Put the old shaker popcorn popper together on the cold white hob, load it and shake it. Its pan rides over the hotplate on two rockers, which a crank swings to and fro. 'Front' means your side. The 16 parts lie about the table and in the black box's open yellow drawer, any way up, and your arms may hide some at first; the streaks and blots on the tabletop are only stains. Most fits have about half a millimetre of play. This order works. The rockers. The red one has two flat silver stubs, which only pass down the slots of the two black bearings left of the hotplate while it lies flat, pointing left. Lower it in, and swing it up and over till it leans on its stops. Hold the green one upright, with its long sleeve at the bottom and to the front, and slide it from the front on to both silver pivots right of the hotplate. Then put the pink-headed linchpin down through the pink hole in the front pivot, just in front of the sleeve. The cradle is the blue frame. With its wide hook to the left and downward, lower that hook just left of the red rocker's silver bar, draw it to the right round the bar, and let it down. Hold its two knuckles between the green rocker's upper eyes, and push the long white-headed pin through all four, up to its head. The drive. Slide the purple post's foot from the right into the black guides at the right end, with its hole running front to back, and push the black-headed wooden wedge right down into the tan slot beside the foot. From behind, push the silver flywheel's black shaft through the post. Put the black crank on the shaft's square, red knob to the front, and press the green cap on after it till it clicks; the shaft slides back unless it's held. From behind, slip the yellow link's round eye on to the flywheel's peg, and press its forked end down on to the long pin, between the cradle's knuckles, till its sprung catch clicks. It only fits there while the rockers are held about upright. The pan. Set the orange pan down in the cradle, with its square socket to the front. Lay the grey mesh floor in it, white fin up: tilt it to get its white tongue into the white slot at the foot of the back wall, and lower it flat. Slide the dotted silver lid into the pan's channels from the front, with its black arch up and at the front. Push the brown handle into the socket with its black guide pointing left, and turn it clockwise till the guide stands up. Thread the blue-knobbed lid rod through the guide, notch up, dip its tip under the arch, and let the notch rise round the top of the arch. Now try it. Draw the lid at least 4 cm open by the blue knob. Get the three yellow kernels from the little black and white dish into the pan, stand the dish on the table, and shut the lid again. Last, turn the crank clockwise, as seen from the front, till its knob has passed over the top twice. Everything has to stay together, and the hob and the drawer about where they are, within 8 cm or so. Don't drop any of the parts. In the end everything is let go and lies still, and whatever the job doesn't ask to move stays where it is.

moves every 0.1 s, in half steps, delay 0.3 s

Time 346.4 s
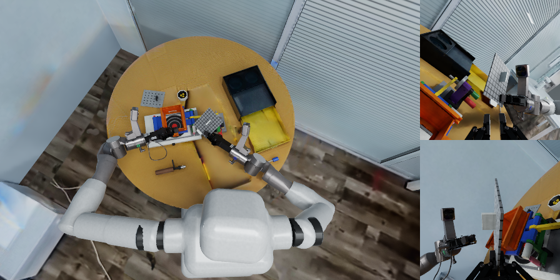C573 R495763341418496556534576555003e614763255 L468757341595505531526431433013e389727243

R515490545523522490498 L512472527526500526500
R515492543523520488498 L514472527526500526500
R515490545525522488498 L518472525526500524500
R513490545525522488498 L520472527526500524500
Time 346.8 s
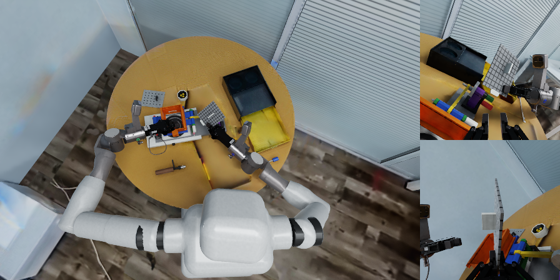C573 R498761350427493568550561561003e611765256 L468753346592519534539451422017e389726245

R513494543523520488498 L524474526526502526500
R515492543525520488498 L526474526526502526500
R515492545525522488498 L530474526526500526505
R513492545523522488498 L532478526526500526505
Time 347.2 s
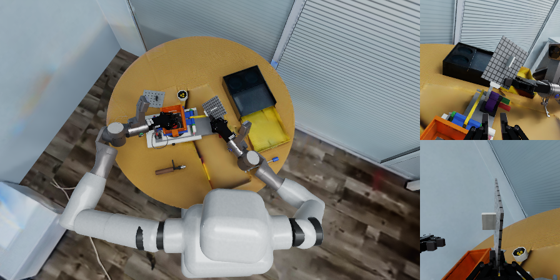C573 R502758359437486577565544562003e606766259 L471749352587530539546474415017e389726247

R511492545523520488498 L538478523526502526500
R513492545525520486498 L538480525524502524500
R515492545525522486498e459508517 L542480523524502524500
R515492545523522488498e457508517 L542482525524500526500
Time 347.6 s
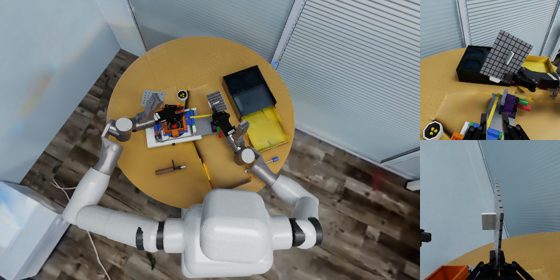C573 R505757367447478582576529558003e602767262 L475746358581538545549496413021e390726251

R515492547523522490498 L548482523526502526500
R517490547525522488498 L550482524526502526500
R515490547525522486498 L555484522524502526500
R515490547523522486498 L557484522524502526500e533514550
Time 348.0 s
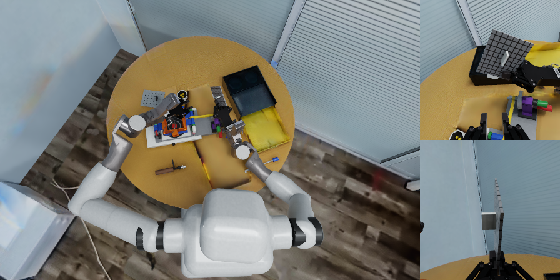C573 R509754377458466584588509547003e593768267 L483743364572545553548524415022e394728259

R508494531513512493498 L561486522524502524500e535514551
R503498512 L559490518521502520500
L547492511515502515500
L537494509511502511500
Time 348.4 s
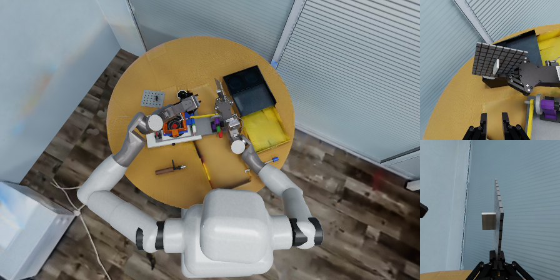C573 R512752386467455583594493534003e586767272 L492740370562548562541548422022e399729268

L531496508509502509500
L528500506507500509500
L520500505506500506500
L518498503506500506500
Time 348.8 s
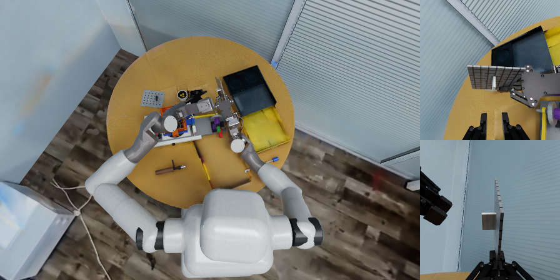C573 R512752386467455583594493533003e585767273 L499739373558547566535559427022e404730275

L516498505506500506500
L518500505504502504500
L516500505504500504500
L512500505
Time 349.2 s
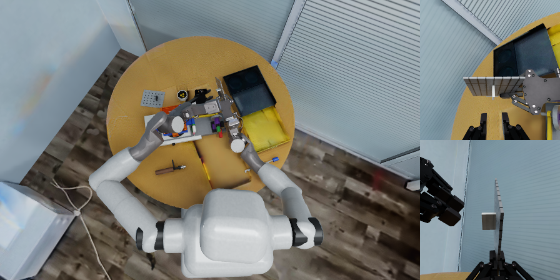C573 R512752386467455583594493533003e585767273 L504739374555547569532565430022e406730279

L508498501
hold
hold
hold
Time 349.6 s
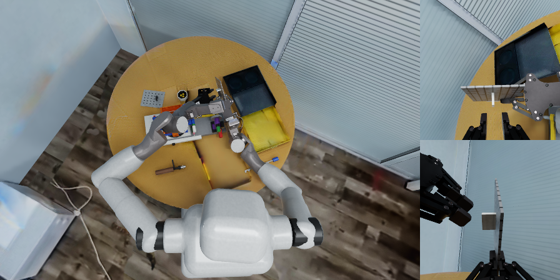C573 R512752386467455583594493534003e585767273 L506739375554547570530567432022e408730281

hold
L507510511502500500495
L513516521502500500495
L517518521
L509510513
L507506509
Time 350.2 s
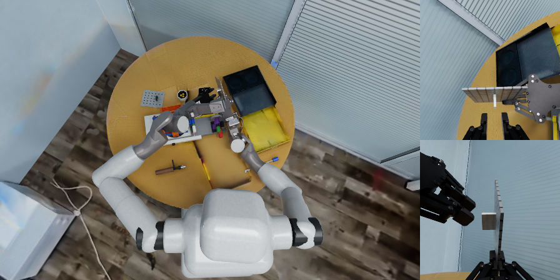C573 R512752386467455583594493534003e585767273 L507739377554546570530567433019e409730281

L509506511
L509508511
L509508511
L509506511500502502492
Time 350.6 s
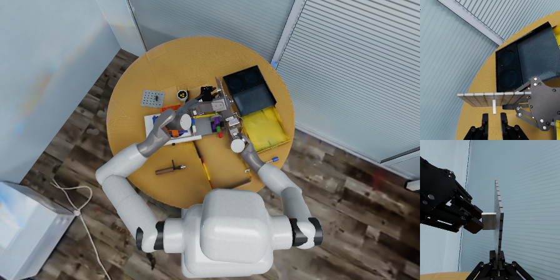C573 R512752386467455583594493534003e585767273 L509741380554547570530567432017e412731283

L509506509500502502492
L506504506500500500495
L504504502500500500490
L502502500500500500491
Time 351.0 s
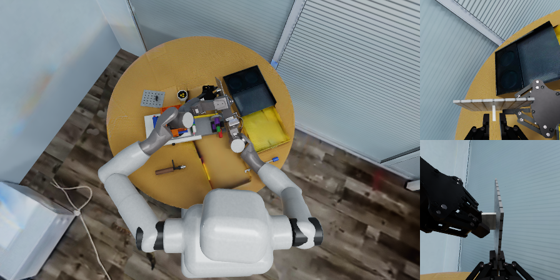C573 R512752386467455583594493534003e585767273 L510743382554547570529567432015e413731285

hold
hold
hold
hold
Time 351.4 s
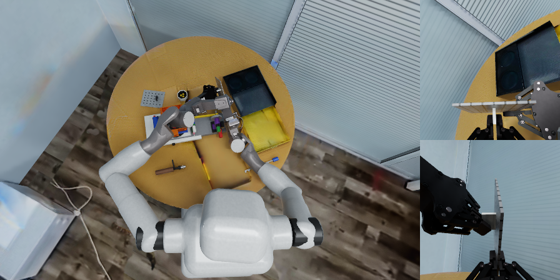C573 R512752386467455583594493534003e585767273 L511743382554547570529567432004e414731285

hold
hold
hold
R500500500500500500514
R500500500500500500511
R500500500500500500509
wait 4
